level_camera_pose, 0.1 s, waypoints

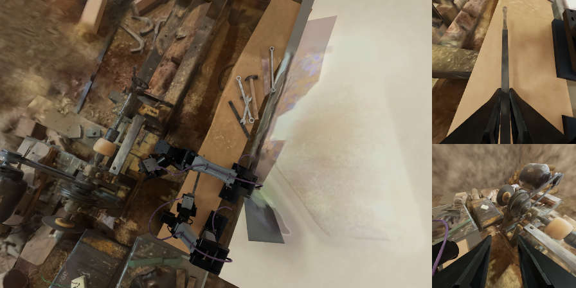R -313 1012 38, -83 26 -50, -52 0 86, 40. L -131 1287 -75, 24 70 67, 96 -9 -26, 13. Camera 1344, 0 99 17, 100 0 0
R422753260417526450448500586040 L467822231524570567596491474013

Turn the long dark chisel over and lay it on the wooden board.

R422753259418526449448502585040 L466823235525566570595498468000
